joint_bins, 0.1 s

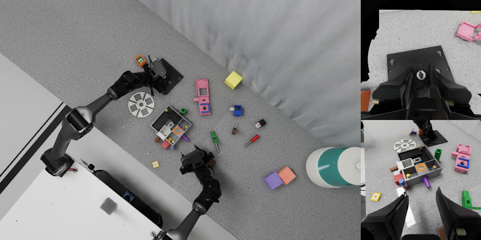R joints -1 99 -70 55 59 -90, 386 -144 86, 32 70 -64, 91 -41 0, 53. L joints -9 132 -113 -13 37 15, 588 154 17, 62 -23 -75, -34 -94 0, 36. Camera 274 -165 1503, 13 9 -99, 61 -79 1

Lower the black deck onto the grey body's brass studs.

128 128 128 128 128 128 137 128 128 128 128 128 127 82
